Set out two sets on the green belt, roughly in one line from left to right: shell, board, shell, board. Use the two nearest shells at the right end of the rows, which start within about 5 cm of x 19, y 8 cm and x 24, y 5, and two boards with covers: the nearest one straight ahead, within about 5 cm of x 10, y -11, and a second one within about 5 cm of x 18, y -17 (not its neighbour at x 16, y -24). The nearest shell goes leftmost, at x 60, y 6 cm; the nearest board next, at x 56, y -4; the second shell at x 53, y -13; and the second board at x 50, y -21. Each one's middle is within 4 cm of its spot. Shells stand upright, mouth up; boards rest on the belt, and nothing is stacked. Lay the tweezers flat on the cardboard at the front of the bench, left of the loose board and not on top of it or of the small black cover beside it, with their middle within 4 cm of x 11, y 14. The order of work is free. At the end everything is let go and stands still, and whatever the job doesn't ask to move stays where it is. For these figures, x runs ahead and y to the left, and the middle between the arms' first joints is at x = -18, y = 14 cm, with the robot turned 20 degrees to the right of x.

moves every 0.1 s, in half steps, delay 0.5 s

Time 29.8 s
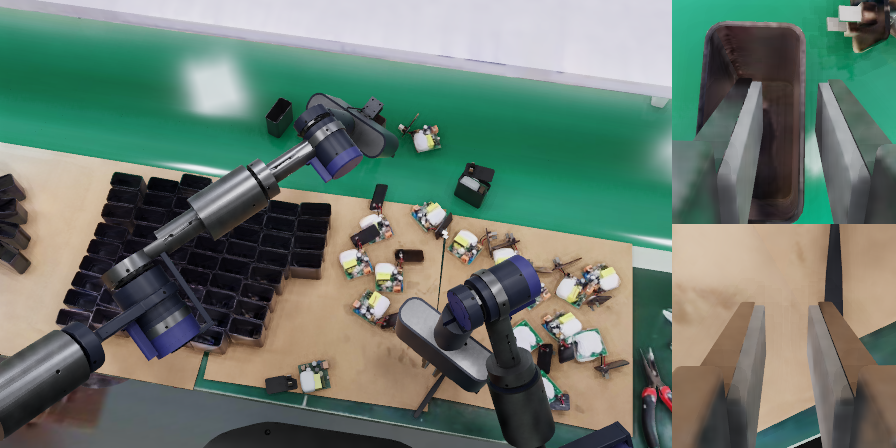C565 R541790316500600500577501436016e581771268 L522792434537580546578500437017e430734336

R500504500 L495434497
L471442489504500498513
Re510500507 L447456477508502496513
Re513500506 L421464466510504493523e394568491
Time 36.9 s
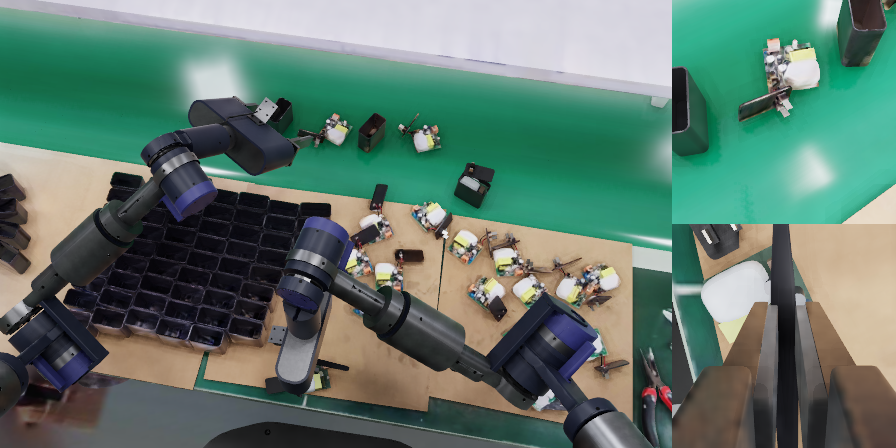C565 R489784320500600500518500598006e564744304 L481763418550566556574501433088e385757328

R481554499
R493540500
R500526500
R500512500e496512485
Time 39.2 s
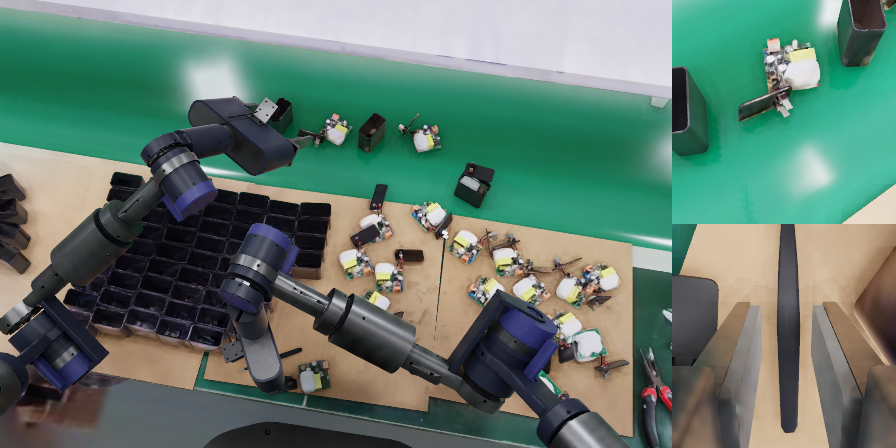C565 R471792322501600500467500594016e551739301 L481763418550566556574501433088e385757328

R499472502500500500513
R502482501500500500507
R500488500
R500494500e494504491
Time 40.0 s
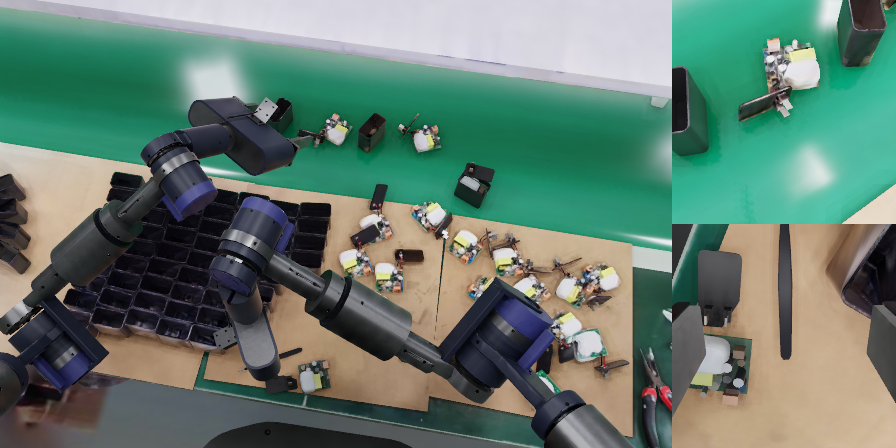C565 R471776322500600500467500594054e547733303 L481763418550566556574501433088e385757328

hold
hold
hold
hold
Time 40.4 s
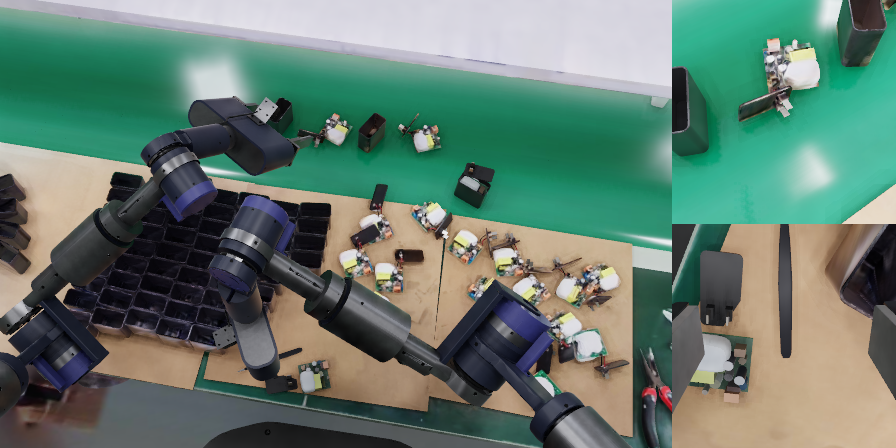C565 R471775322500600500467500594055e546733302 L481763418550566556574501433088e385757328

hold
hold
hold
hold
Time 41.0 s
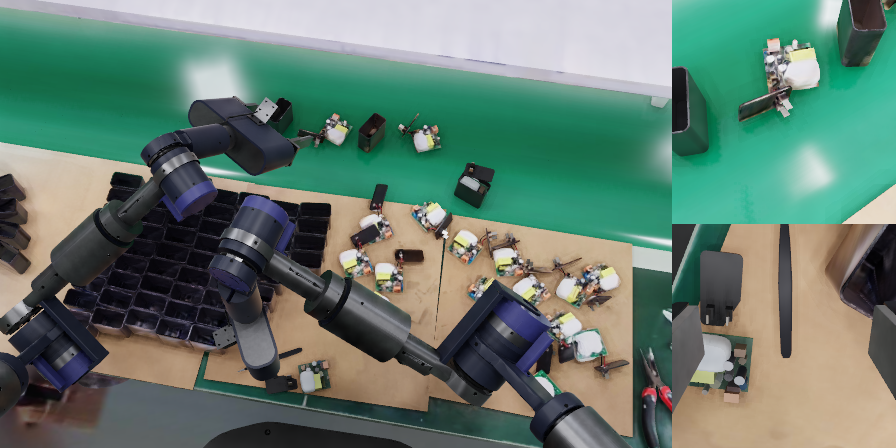C565 R471775322500600500467500594055e546733302 L481763418550566556574501433088e385757328

done
